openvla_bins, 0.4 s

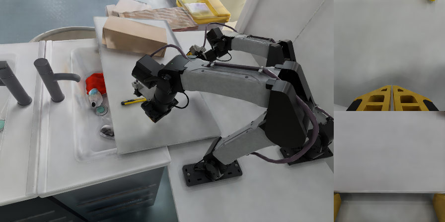R 110 -205 968, -85 48 21, -31 -79 53, 94. L -41 14 674, -24 43 87, 70 -54 46, 0. Camera 663, 11 -58 -81

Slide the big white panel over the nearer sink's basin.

128 127 128 128 128 128 255 125 134 135 125 127 121 0
